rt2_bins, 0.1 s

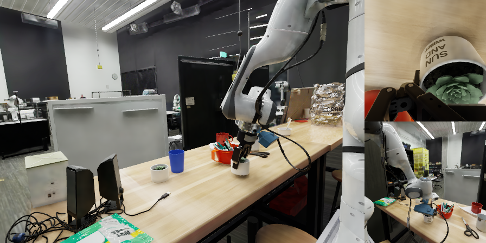R 417 -140 40, 25 7 -97, -15 99 3, 79. Camera -23 545 351, 76 -64 -13, -65 -76 -5

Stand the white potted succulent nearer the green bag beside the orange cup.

0 128 128 128 128 127 127 141
